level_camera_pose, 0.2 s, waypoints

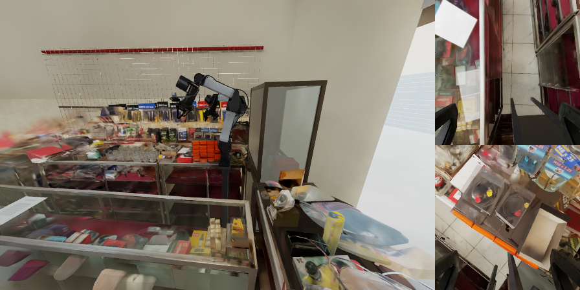R -79 219 1461, -27 84 46, 85 -1 52, 92. L -226 118 958, -50 87 4, 12 2 99, 98. Camera 671, 0 31 95, 100 1 0
R480555615473584546585499552092 L443529489450587504512502599098

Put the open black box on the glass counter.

R501576615496577563600500506092
